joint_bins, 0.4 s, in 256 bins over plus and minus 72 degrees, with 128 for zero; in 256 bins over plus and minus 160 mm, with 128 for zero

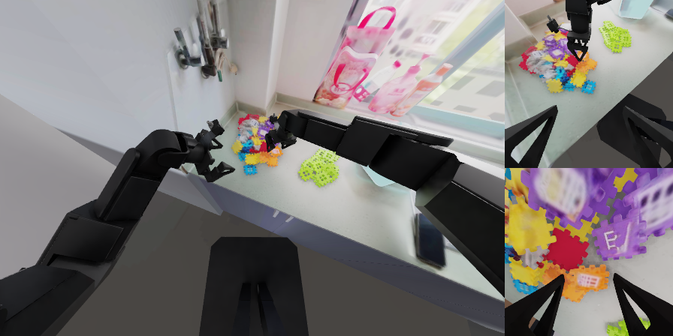R joints -57 20 80 -66 -78 -21 68, 620 -85 25, 0 17 -98, 37 -91 -16, 74. L joints 13 -30 -19 115 50 -29 -72, 470 108 163, 34 -63 -70, -89 -47 -1, 99. Torso joints 17. Base. Camera 218 23 531, 51 0 -86, 1 -100 1

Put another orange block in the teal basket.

128 127 128 129 128 128 127 191 128 128 128 128 128 128 128 252 128 128 128 128
